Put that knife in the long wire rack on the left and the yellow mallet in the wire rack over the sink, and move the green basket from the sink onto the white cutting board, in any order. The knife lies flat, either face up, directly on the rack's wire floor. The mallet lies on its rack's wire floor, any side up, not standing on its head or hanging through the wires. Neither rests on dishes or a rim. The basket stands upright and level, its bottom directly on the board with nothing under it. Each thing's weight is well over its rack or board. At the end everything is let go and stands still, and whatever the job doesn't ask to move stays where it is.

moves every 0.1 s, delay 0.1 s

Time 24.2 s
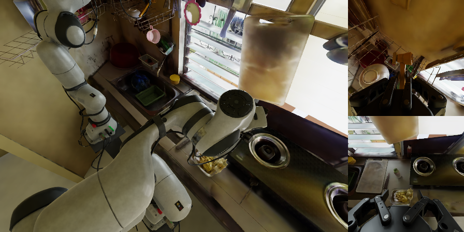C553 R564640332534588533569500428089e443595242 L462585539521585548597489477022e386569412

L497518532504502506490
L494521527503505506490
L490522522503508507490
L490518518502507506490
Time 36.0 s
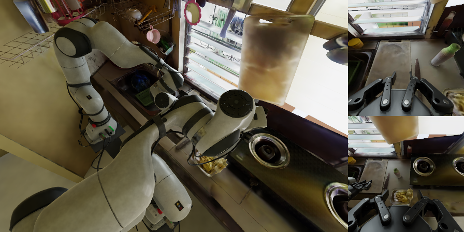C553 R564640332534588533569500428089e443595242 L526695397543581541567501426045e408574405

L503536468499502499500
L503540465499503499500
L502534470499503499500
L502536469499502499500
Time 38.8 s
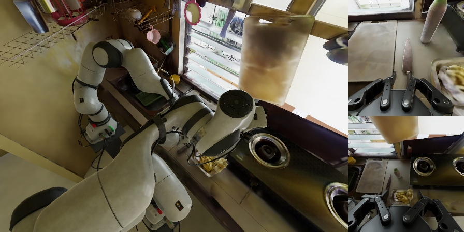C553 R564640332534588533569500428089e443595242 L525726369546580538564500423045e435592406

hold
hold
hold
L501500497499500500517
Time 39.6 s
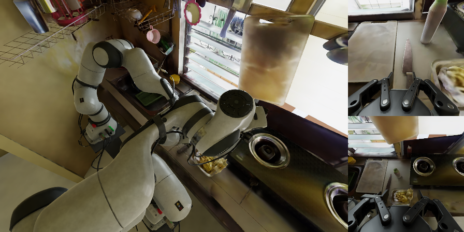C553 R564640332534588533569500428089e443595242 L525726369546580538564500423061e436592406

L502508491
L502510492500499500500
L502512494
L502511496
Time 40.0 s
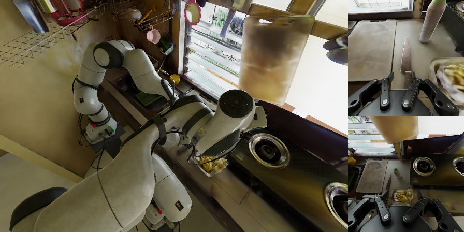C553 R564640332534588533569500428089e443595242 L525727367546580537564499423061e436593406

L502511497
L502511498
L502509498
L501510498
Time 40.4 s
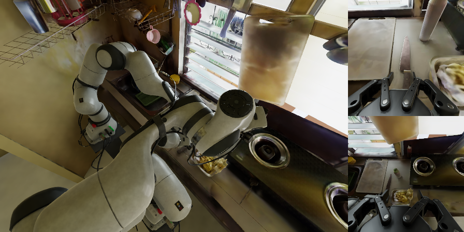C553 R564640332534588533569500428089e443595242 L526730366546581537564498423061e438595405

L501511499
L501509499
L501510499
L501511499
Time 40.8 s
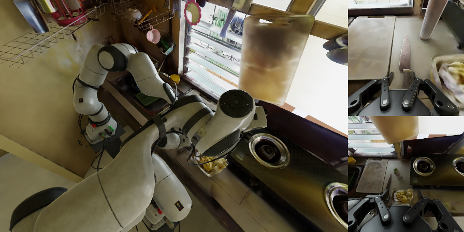C553 R564640332534588533569500428089e443595242 L526732366546581537564498423061e439596405

L501509499
L501507499
L501505499
L501503500
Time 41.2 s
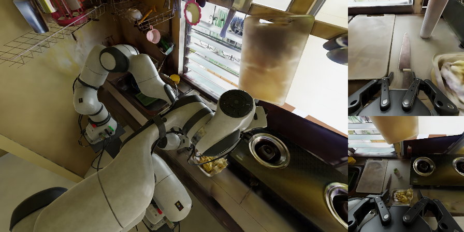C553 R564640332534588533569500428089e443595242 L526734366546581537564499424061e441598405

L500502499
hold
hold
hold
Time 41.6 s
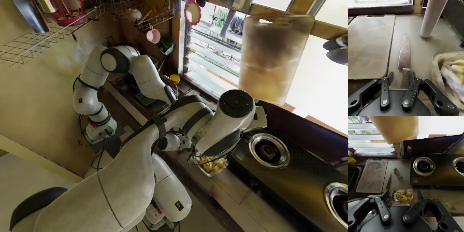C553 R564640332534588533569500428089e443595242 L526735366546580538565500424061e441598405

hold
hold
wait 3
L500500500500500500460
L500500500500500500460
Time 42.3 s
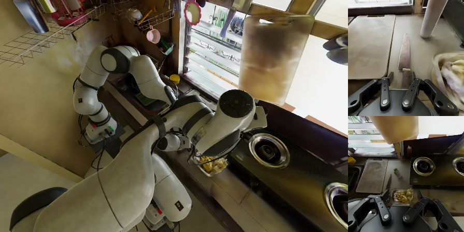C553 R564640332534588533569500428089e443595242 L526735366546580539565500424061e441598404

L500500500500500500460
L500500500500500500460
L500500500500500500468
L500500500500500500476
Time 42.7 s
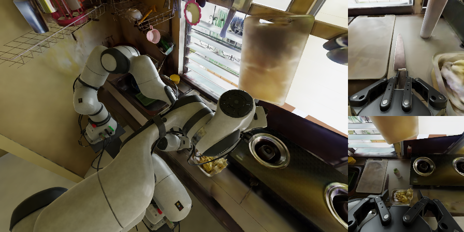C553 R564640332534588533569500428089e443595242 L526735366546580539565500424024e441598404

L500500500500500500476
L500500500500500500476
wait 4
L500489500
L500478500
L499461500
L498446501
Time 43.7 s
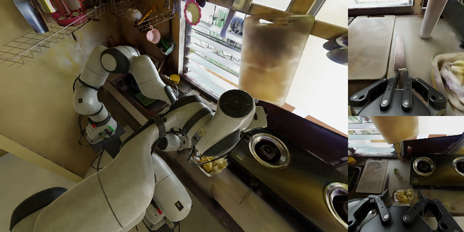C553 R564640332534588533569500428089e443595242 L527734365546580539565499424024e441598404

L497451503
L495463505
L490479506
L487491505500502504490
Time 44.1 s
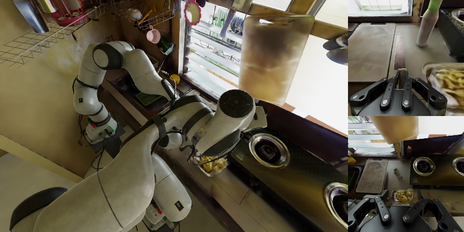C553 R564640332534588533569500428089e443595242 L529723365548579539566497425024e436593404

L487495503500502504490
L488495503500502504490
L492493503
L495492502
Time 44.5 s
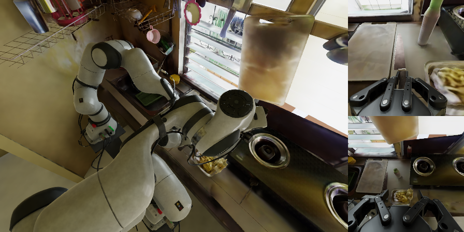C553 R564640332534588533569500428089e443595242 L527723366545580539565500424024e435591404

L498493501
L499496500
hold
hold
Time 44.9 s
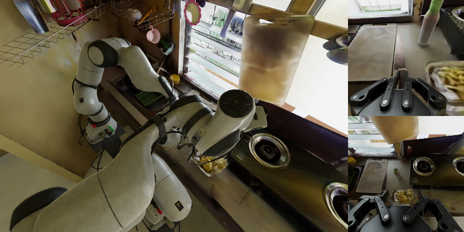C553 R564640332534588533569500428089e443595242 L526720366546580539564500424024e433589404

L501502499
L501502499
L502502499
L502502499
L502502499
L502502499
L502502499
L502502499
L502502499
L502502499
L502502499
L502502499
L502502499
L500497513497499503490
L499491527496498505490
L499485541495498508490
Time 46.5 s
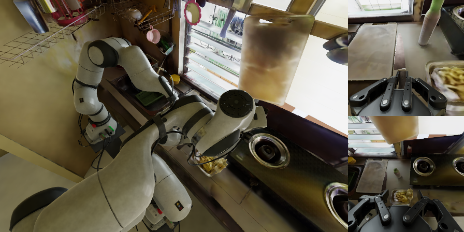C553 R564640332534588533569500428089e443595242 L526721367544581538565500424024e433589405

L499482539496498506490
L496476541497499505490
L491474540497499505490
L486473541497499506490
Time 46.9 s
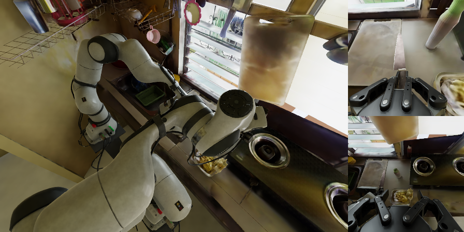C553 R564640332534588533569500428089e443595242 L528719378536587533568500426024e430587410

L485477534499500505490
L483477537499499505490
L480477538498499506490
L479476542497499506490
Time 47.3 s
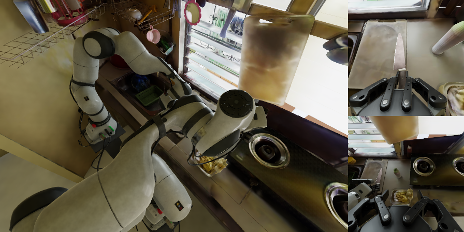C553 R564640332534588533569500428089e443595242 L527713390528592529569502428024e423583414

L482479536499500504490
L481479538499499504490
L478479537499499505490
L477476540498499506490
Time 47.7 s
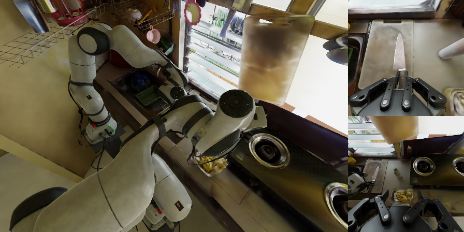C553 R564640332534588533569500428089e443595242 L525708400523594525570502429024e418580416

L480479534500499505490
L478478536500499504490
L476479536500498505490
L473477540499498506490
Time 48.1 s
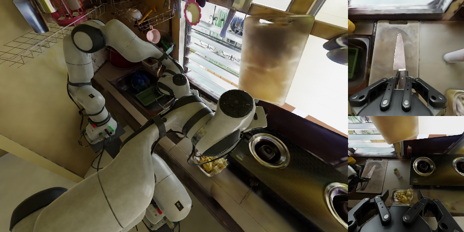C553 R564640332534588533569500428089e443595242 L523703410518596520571501430024e412577417

L475481535501498505490
L473479536502498505490
L470479535502498506490
L468476538501498507490
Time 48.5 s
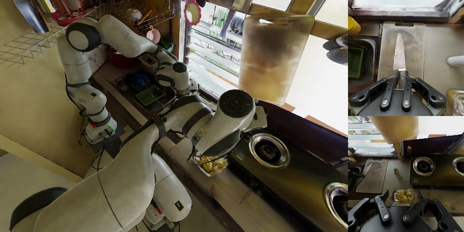C553 R564640332534588533569500428089e443595242 L520697421513598514573500431024e407575415

L471480533502498506490
L469478534502498505490
L468477533502498505490
L464475536502498505490
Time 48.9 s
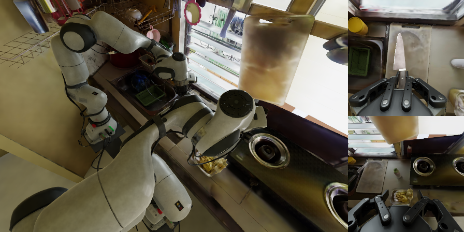C553 R564640332534588533569500428089e443595242 L516692430510599511574500432024e403573412

L467479530503498505490
L459474536503497505490
L451468541502497505490
L441461548502496504490
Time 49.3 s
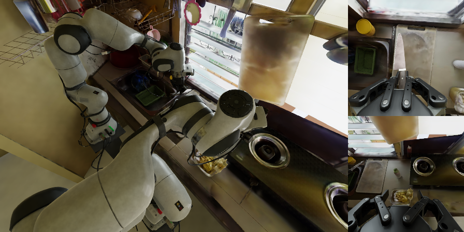C553 R564640332534588533569500428089e443595242 L509684440508599508575499433024e398570405

L450468538504497503490
L446466535504496502490
L440465529504496501490
L432461530504496501490
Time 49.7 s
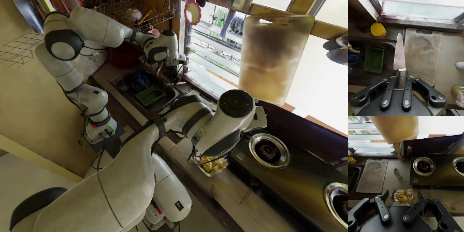C553 R564640332534588533569500428089e443595242 L499675451508599507576499435024e392569396

L425456530505496499490
L441467517504496500490
L440466512504496499490
L437466507504496498490
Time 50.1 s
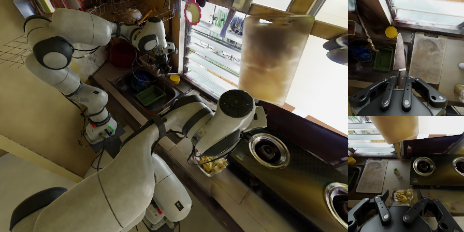C553 R564640332534588533569500428089e443595242 L482663462510599510578499438024e384570382

L430462509504495497490
L423457508505495496490
L421455504506494495490
L421455498507494494490
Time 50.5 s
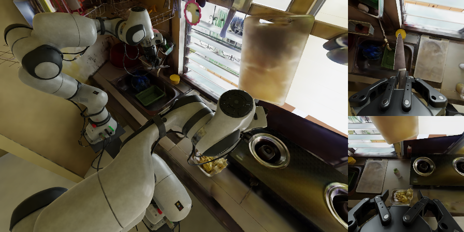C553 R564640332534588533569500428089e443595242 L467652467513598513580497441024e377572371

L422456493508493494490
L423457488508493494490
L424458486508493494490
L424459484509492495490
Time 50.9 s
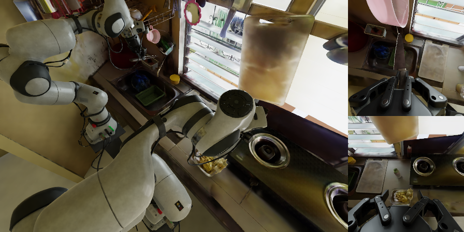C553 R564640332534588533569500428089e443595242 L448637469519596521584495446024e367581356

L423460484510491496490
L423460482511490497490
L423460481511489498490
L424460479512489499490
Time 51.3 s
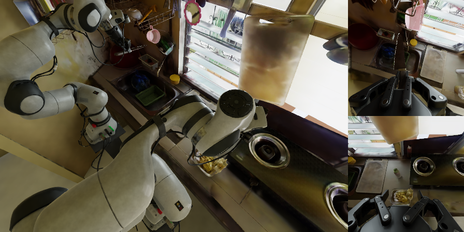C553 R564640332534588533569500428089e443595242 L429622465524592530587493451024e359593343

L426459477512488500490
L428458474511487501490
L429456472511486501490
L430456470511485502490
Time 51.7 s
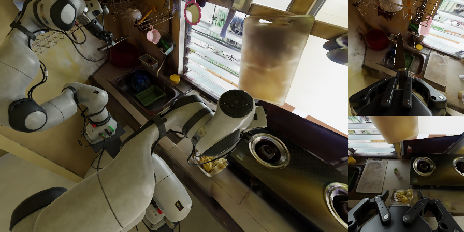C553 R564640332534588533569500428089e443595242 L408606459523587544592496461024e357608332

L430456469511484503490
L431458466510483504490
L431460464509482504490
L438467466507483505490
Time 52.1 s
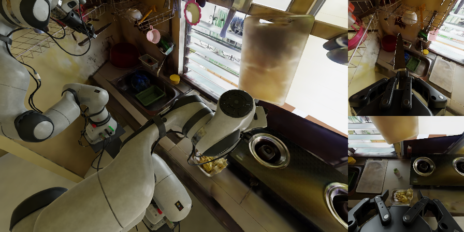C553 R564640332534588533569500428089e443595242 L392594451517582555596500471024e359616326

L445474468506484505490
L450480471505484505490
L461488478503487504490
L460490477502487505490
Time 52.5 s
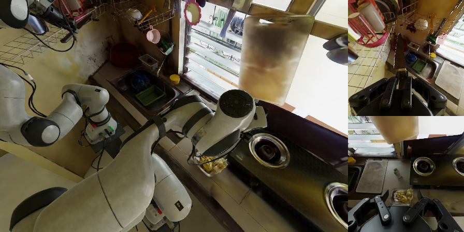C553 R564640332534588533569500428089e443595242 L378584442507578562598505483024e363621323

L457491475501486506490
L454490473501485506490
L460492475501486505490
L463495476501487505490
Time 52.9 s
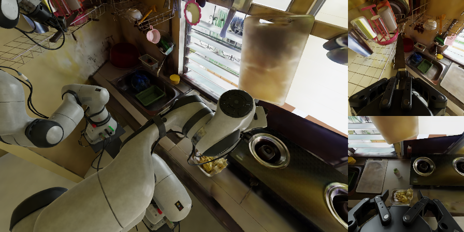C553 R564640332534588533569500428089e443595242 L369580437497577564599510493024e365622322

L466498478501488506490
L468500480500489506490
L471501482500490505490
L474502484500491504490
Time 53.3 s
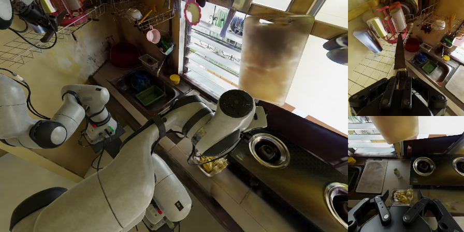C553 R564640332534588533569500428089e443595242 L362577432489576565599513502024e368623322

L476502485499492504490
L477503486499492504490
L478503487499493504490
L479503487500493504490
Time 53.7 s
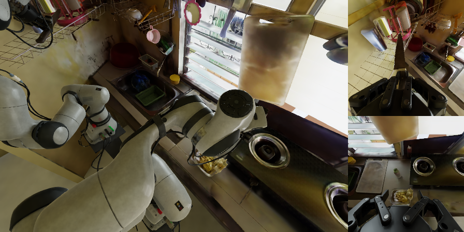C553 R564640332534588533569500428089e443595242 L359577429484575564599515506024e369624321

L479503487500493504490e514507497
L481503488500494503490e514507497
L483504489499494503490
L485504491499495502490
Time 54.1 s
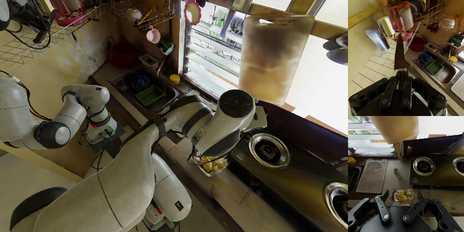C553 R564640332534588533569500428089e443595242 L356576428481575564598517509024e371624321

L487505492499495502490
L488505493499496502490
L488505493499496502490
L490504494500497502490
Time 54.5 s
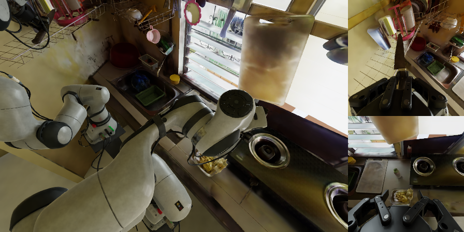C553 R564640332534588533569500428089e443595242 L355576427480575563598518511024e373625321

L494503495
L497503497
L499503499
L500503502
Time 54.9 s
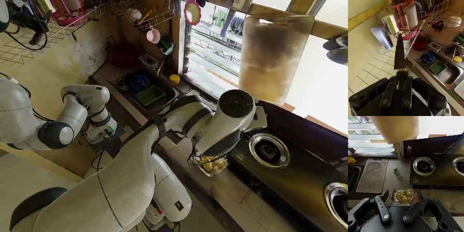C553 R564640332534588533569500428089e443595242 L353577425477574563597519513024e373626321

L500503503
L501502503
L501500503
L501499502
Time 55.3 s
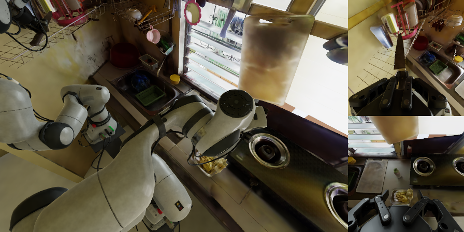C553 R564640332534588533569500428089e443595242 L353578426477575562597519513024e374626320

L501498501
L501498501
L501498501
L501498501
hold
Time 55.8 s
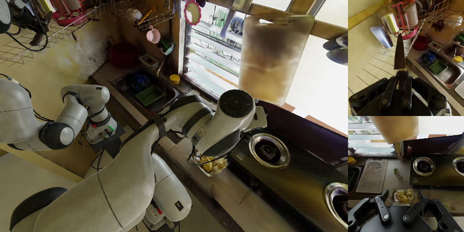C553 R564640332534588533569500428089e443595242 L353578426477575563597519513024e374626320

hold
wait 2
L486497497499494501490
L471495494499488503490
L473495494499489502490
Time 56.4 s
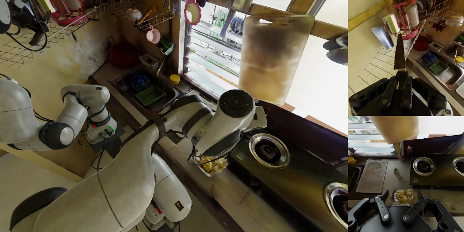C553 R564640332534588533569500428089e443595242 L350577425473574562596522516024e374626320

L467495494499486502490
L460495494499483502490
L467496496499486501490
L464498500498485503490
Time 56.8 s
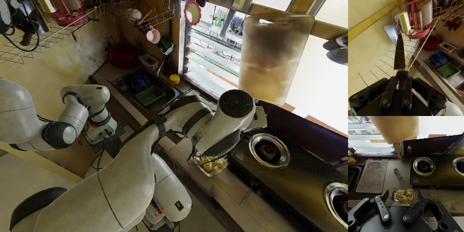C553 R564640332534588533569500428089e443595242 L340576422462572558592526528024e377626320

L459499504497484505490
L466500506497487503490
L465503513496489504490
L462504518495490505490
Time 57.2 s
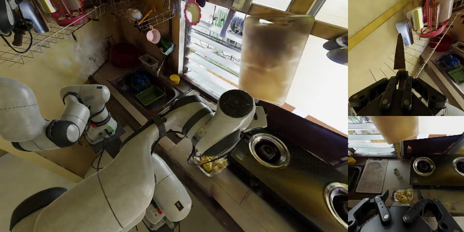C553 R564640332534588533569500428089e443595242 L330576422451570552587533537024e380625321

L469503517495492504490e510479508
L469512517495495503490e506488504
L467519514496498504490
L473516509497499503490
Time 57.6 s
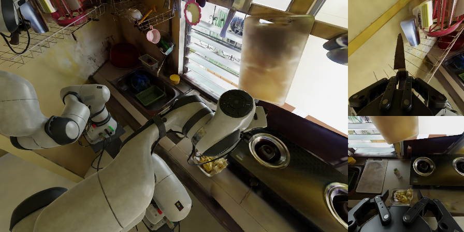C553 R564640332534588533569500428089e443595242 L321578427444568547583539540024e380623321

L476524503499502500490
L479529497501504498490
L484524494502504498490e504525493
L487526492504506495490e504527493
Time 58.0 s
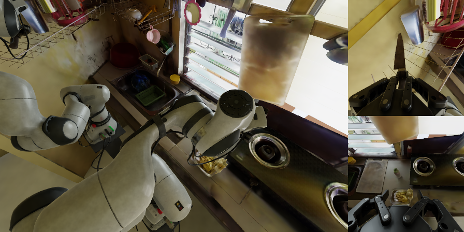C553 R564640332534588533569500428089e443595242 L315586429446569547584539538024e379626320

L490525491505506493490
L493520492504504493490
L497519495504505489490
L500518497504505486490e511502500
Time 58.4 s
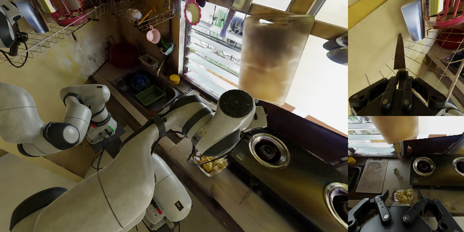C553 R564640332534588533569500428089e443595242 L311591427451570552587534536024e379631319

L501515498503505487490e516496502
L501513497502504486490
L501510496501503486490
L501508497501503485490
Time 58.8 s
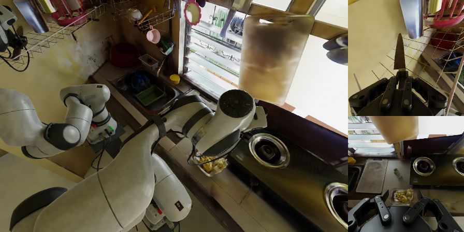C553 R564640332534588533569500428089e443595242 L311596427462573556592523533024e380633319

L501504497500503488490e514479506
L501503497499504485490e513473507
L500503496498504482490
L499503495497503482490
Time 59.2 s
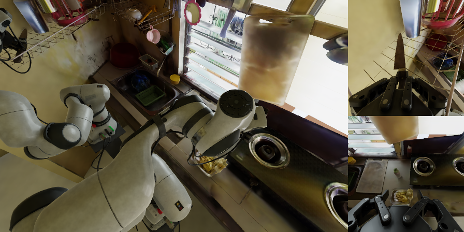C553 R564640332534588533569500428089e443595242 L312599427474575561595510529024e381632319

L498502496496502486490
L499501496496501490490e506473508
L501499497496501493521e507477507
L502499496497501494521
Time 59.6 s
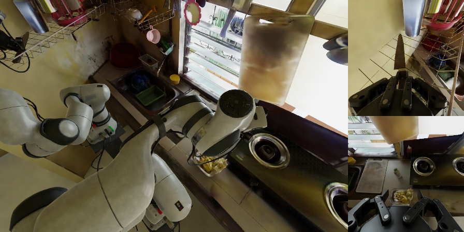C553 R564640332534588533569500428089e443595242 L311600427480577561596503527024e381629320

L501498495497500495521
L501498495497500495515
L500499496497500496500
L499499498497500497500
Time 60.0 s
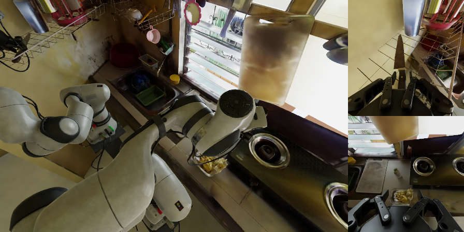C553 R564640332534588533569500428089e443595242 L311600427483578560596501527044e382627320

hold
hold
hold
hold
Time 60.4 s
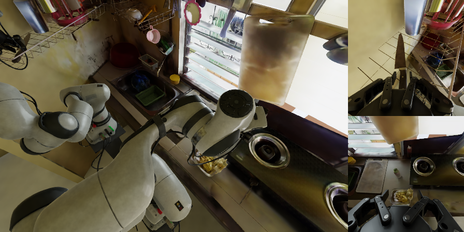C553 R564640332534588533569500428089e443595242 L311600427484580558596499527044e383623321

L502501499
L502501499
L502501499
L502500499
L502500499
L502500499
L502501499
L502501499
L502501500
